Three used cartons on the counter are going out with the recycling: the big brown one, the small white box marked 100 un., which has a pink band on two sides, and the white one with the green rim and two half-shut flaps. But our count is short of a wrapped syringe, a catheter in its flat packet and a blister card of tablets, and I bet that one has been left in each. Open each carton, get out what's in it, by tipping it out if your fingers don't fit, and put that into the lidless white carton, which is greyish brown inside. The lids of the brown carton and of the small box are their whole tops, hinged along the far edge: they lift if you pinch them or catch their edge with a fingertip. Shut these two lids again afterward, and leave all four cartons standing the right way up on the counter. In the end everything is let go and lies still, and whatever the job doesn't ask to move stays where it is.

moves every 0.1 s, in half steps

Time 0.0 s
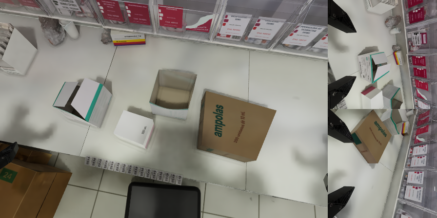C570 R609632260478559578596499528103e583642161 L388632279535558574590502457103e395643178

R482504502501492496500
R462508505505484491500
R421518510508468485488
R389526516511454478488e444498455
R371530517515448474480e450484444
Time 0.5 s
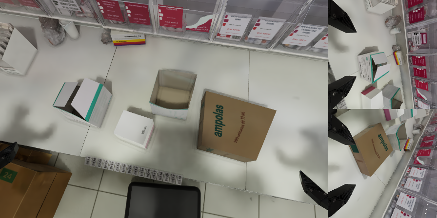C570 R591635263466557575583481552093e576643156 L388632279535558574590502457103e395643178

R368536511513446474486
R363536514511444474482
R363534516513444474487
R365532515513446474483e546464482
R371532515511448476488e568464499
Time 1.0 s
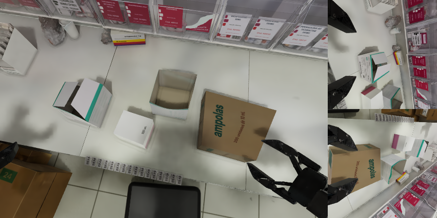C570 R557642268448559562542455579068e576638150 L388632279535558574590502457103e395643178

R404526502506458481489
R436514502505472489494
R470506502503488496500
R488502502
hold
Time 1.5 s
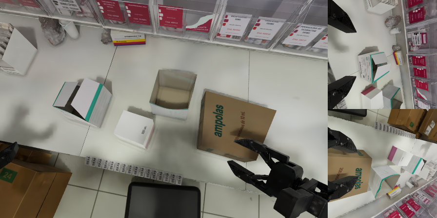C570 R546645269442561554525450583060e584636152 L388632279535558574590502457103e395643178

hold
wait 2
R500512502
R501522504
R501542510
R504554516498502500500
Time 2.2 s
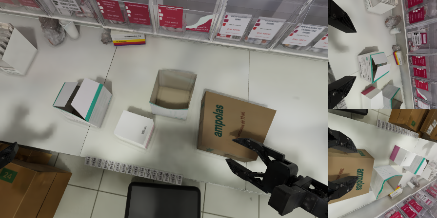C570 R546650271443561555526449582060e584636153 L388632279535558574590502457103e395643178

R504542514
R501526510
R504510518
R507500523
R507480521
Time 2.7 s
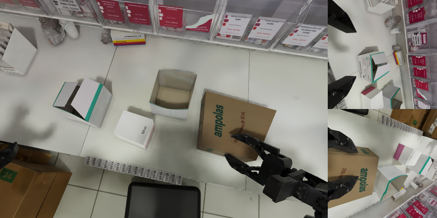C570 R548655275443561554526451583060e586637155 L388632279535558574590502457103e395643178

R504462518
R500476500
R496498484
R496514486
R500516498
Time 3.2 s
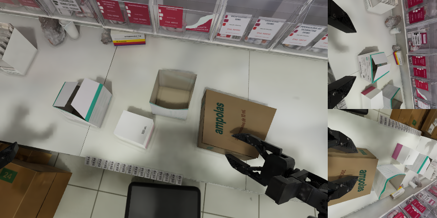C570 R547652275443561555526450583060e587637156 L388632279535558574590502457103e395643178

R505510511
R509504521
R507484519
R501472510
R504442512504500498500e512512533
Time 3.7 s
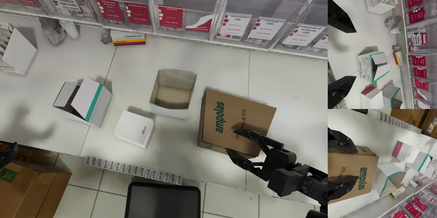C570 R548651277443561554526451583060e589638160 L388632279535558574590502457103e395643178

R504420516e524514549
R508406531507502493500
R513406541511504489500
R514406547511504489500
R515410551511504489500
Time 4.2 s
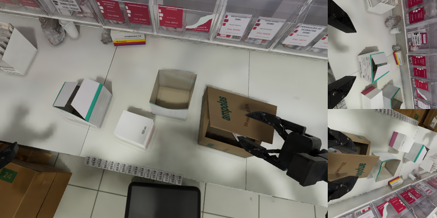C570 R551629286448563558526447581060e602636180 L388632279535558574590502457103e395643178

R516418560511504489500
R517424566511504489500
R521432572511506489500
R524438576509506489500
R524448580509506489500
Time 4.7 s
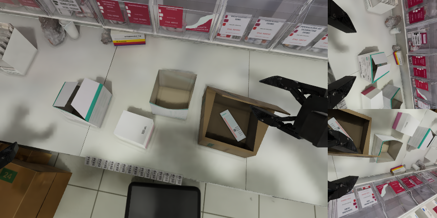C570 R555614301456563564524439576060e615623199 L388632279535558574590502457103e395643178

R527454585508506487500
R527468585507506489500
R530474589509506489500
R527484587507506491500
R527490585507506491500
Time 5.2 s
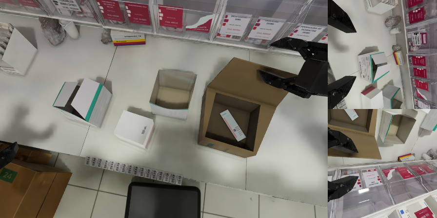C570 R563607323467562571522432570060e619608213 L388632279535558574590502457103e395643178

R518492562505504493500
R507494539503502496500
R501494520
R497498506
hold
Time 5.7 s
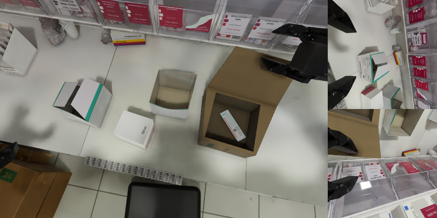C570 R565606333471561573521429567060e618607219 L388632279535558574590502457103e395643178

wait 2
R494498485
R490498469
R486504437491508509500
R483510415482516518500
R483514412475524527500
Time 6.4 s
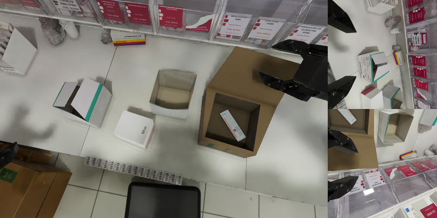C570 R563607321471564571530436570060e619607215 L388632279535558574590502457103e395643178

R485520413470530532500
R483532428467532528500
R489544443469522524500
R488526471481518510500
R504542485476534503500e526358499
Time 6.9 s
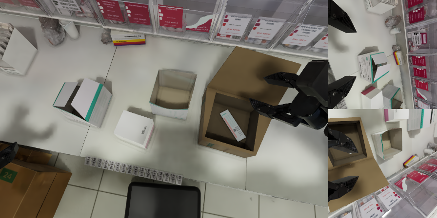C570 R559619306468575558557466575060e619605218 L388632279535558574590502457103e395643178

R505564475462546503500e515356524
R508602465446558501500e498374551
R511630456432570501495e485394569
R518648453423578498495e474410580
R527658456414584493500e463428591
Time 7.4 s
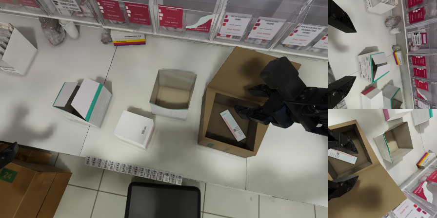C570 R555635305474584547568481571057e619593224 L388632279535558574590502457103e395643178

R538640463420578490500e463442585
R551618471429570485500e465452573
R555578485452552484500e474464550
R544538496476528487500e487478524
R516508502493508495500
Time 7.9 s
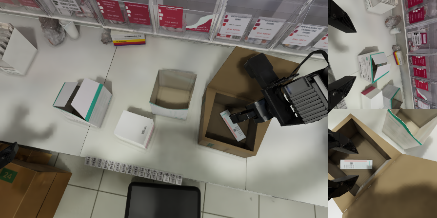C570 R560655300490598519589500546056e614586236 L388632279535558574590502457103e395643178

hold
hold
hold
hold
R500518500
R500536500
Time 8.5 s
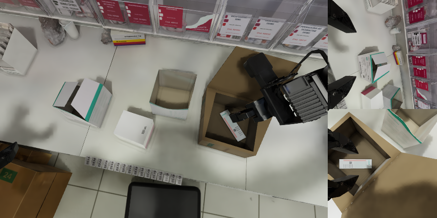C570 R560656301491598519589500545056e614587236 L388632279535558574590502457103e395643178

R497574494
R497602494500502500500
R496600488
R498584486
R499550492
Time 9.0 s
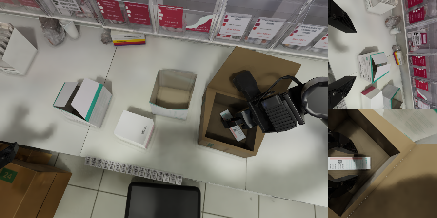C570 R560677301491598520590499544056e614596235 L388632279535558574590502457103e395643178

R497526490
R496510497498500500469
R498504496498500500469e500490502
R500502498500500500477e502488500
R503502496500500500490
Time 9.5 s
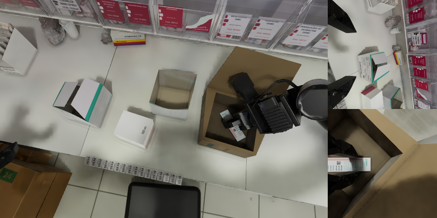C570 R559678301491598519590500544036e614595235 L388632279535558574590502457103e395643178

R502494498498500500490
R500488498498500500490
R491454509
R483424512500500498490
R484408520
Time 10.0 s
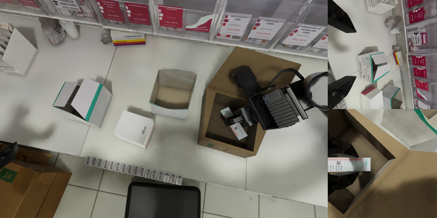C570 R557668301491598517590501544036e613592237 L388632279535558574590502457103e395643178

R488406518504498499490
R494430513
R497454510
R499480504
R500492502
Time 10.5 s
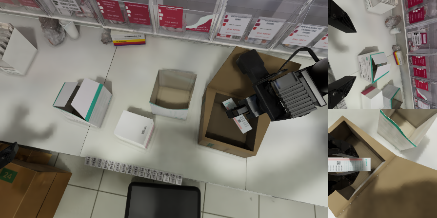C570 R555655303491598519590500544036e611585240 L388632279535558574590502457103e395643178

hold
hold
R487488506
R475476509
R443454527502498502490
R418440539502496500490
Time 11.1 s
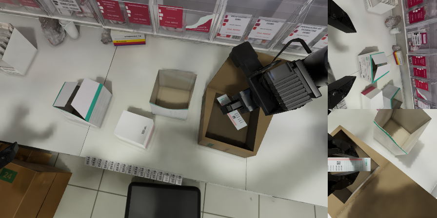C570 R547649306490598518589501545036e606582245 L388632279535558574590502457103e395643178

R397442547502494500490
R390450551502494500490
R384460551502494498490
R382464552502494498490
R384478551500494500490
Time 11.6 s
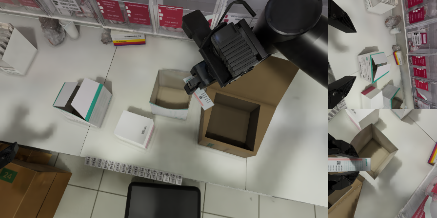C570 R518638318489598518587500550036e584574262 L388632279535558574590502457103e395643178

R386492551500494500490e379474548
R418536535e415502531
R452568522
R483600506
R492610497
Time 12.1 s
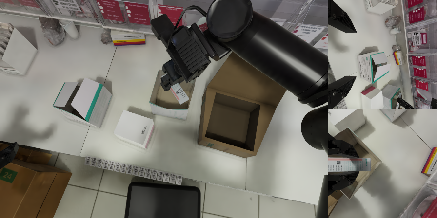C570 R503652326490598519585499552036e568579269 L388632279535558574590502457103e395643178

R497614492
R499614492
R499596492
R499578492
R498548496
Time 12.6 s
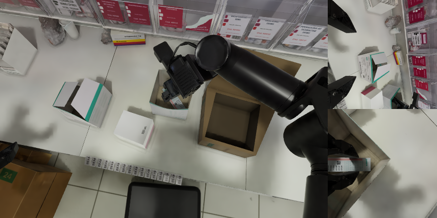C570 R503675325489598518586500552036e569592269 L388632279535558574590502457103e395643178

R497532494
R500514498500500500514
R500506498500498500513
R500502500500498500510
hold
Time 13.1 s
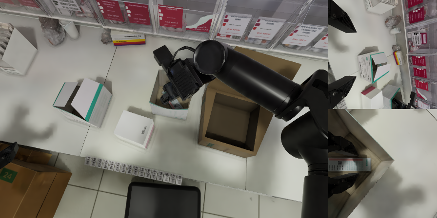C570 R503678325489598518585500552047e568593269 L388632279535558574590502457103e395643178

hold
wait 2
R500482500
R500464500
R501422504
R501390504
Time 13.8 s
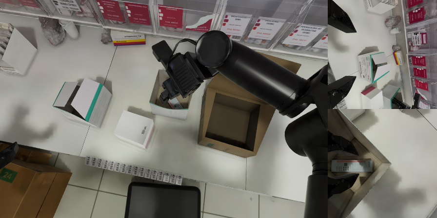C570 R502668323489598516585501553047e569588269 L388632279535558574590502457103e395643178

R502370512
R505366511
R517372506506500501500
R527378503511500505500
R557392491517498510495
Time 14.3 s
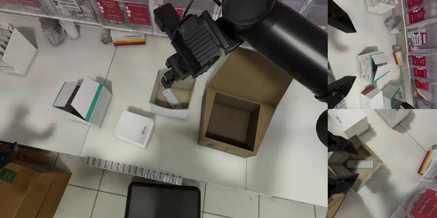C570 R506637323486597521585501553047e574572266 L388632279535558574590502457103e395643178

R578400480522494515495
R592408476524494517492
R591410472525494519494
R596418476523492519492
R600428479520490518494
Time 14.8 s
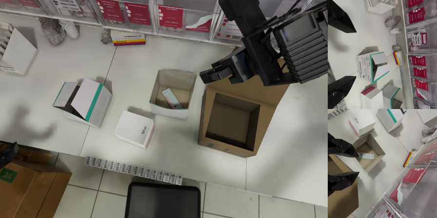C570 R529615317470588538580502560037e602572249 L388632279535558574590502457103e395643178

R607440484518490516488
R612448490518490516490e565534423
R616458495516488516486e563528411
R627460498516484516490e563522393
R647462497516482516486e562518373
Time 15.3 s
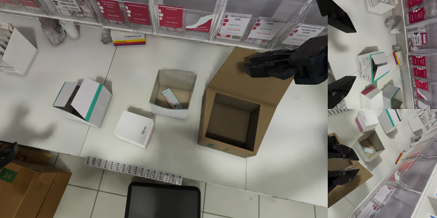C570 R549606317457579544575503567021e614578234 L388632279535558574590502457103e395643178

R671456496518478516489e559516359
R687464492518474514489e549516367
R694476487517470508493e538516386
R685512492508470499490e523520428
R664546503501474492494e509520475
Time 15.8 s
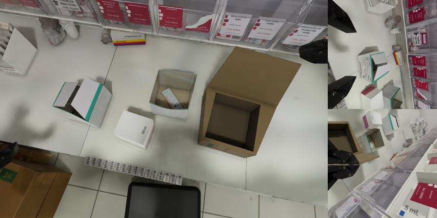C570 R578598321442567546563501578001e622581216 L388632279535558574590502457103e395643178

R610588528490482485500
R557608553486490484500
R491596554491490489500
R467584543493496495500
R454554504
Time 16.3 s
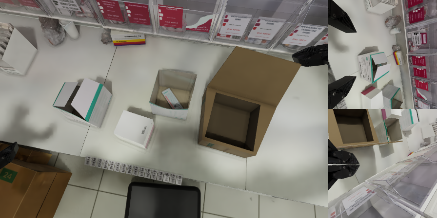C570 R590619331446576536555499584000e619586226 L388632279535558574590502457103e395643178

R450530472
R458504425
R462492390
R470500377e525482384
R468516377
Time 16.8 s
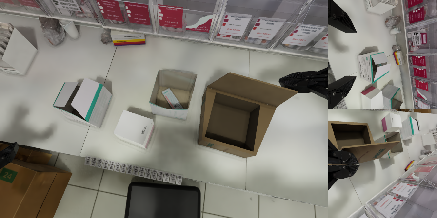C570 R577622309445576535554500584000e624583206 L388632279535558574590502457103e395643178

R471542383
R472558389
R475584398
R476596408e479444414
R480612422e481450444
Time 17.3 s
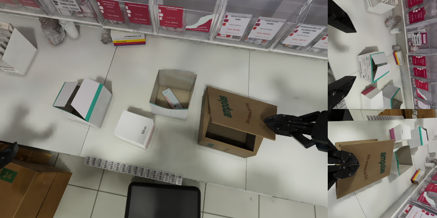C570 R570639286446576537554498584000e622575181 L388632279535558574590502457103e395643178

R487626431494500499500
R490594455494500501500
R493554477
R497526494
R499516496
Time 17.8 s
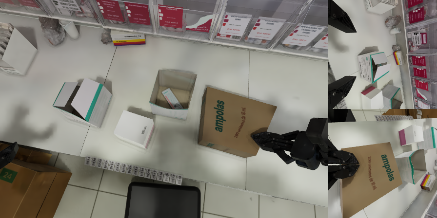C570 R569654280446576536554499584000e621572179 L388632279535558574590502457103e395643178

R501512496
R501512496
R501512496
R501512494
R503512494
R503512494
R503512494
R503512494
R496496497501498504500 L514502500502506504500
R488478498503496508500 L526504501505510505500
R462448505508492517514 L557510501509522511500
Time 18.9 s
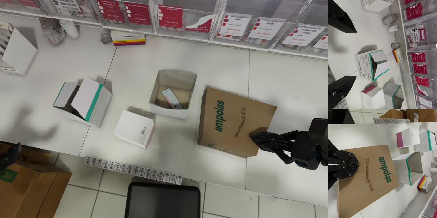C570 R567653279443574535552500585000e621573178 L390632279536557574588505453103e396643177

R443426513515490524507 L581512502514532518500
R413448513515494526520 L595516500517534520500e547504456
R388476506513498525516 L599518499517536520500e540494452
R367490499513496526530 L598522495515538520500
R367492499513496526522 L599520499515536520500
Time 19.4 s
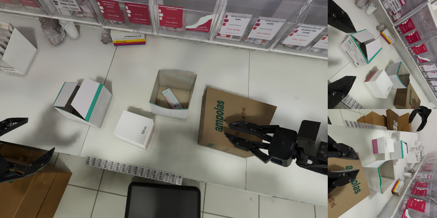C570 R540641283426552543549498587030e623578183 L416635280549554569563533429103e406644168

R367496497510496527532 L599518499514536518500
R366496495510496527523 L601516499515538520500e483472474
R366498495512496527533 L599518499517538520500e465466480
R366500495511496525524 L602520495515540522500
R370510496509498525531 L600520495515540522500
